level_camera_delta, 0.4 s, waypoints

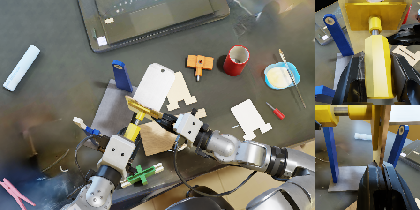R -2 803 225, -88 13 46, 44 -12 89, 3. L -57 762 173, 35 40 84, 90 10 -43, 26. Camera 979, 0 95 30, 100 0 0

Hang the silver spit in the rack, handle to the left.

R499502498500500500497 L500500500500500500474
